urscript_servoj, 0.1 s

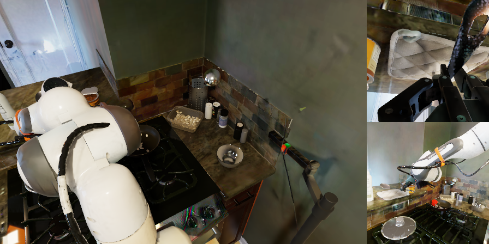R joints 8 14 0 -113 14 170 -21, 751 97 246, 65 14 -75, -24 97 -2, 16. Camera -199 5 893, 66 -36 -66, -49 -87 -1
servoj([0.1462, 0.2471, -0.0044, -1.9760, 0.2517, 2.9689, -0.3656])
rq_move(210)

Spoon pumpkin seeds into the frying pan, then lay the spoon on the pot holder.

servoj([0.1250, 0.3195, 0.0328, -1.9452, 0.3029, 3.0596, -0.3788])
rq_move(255)
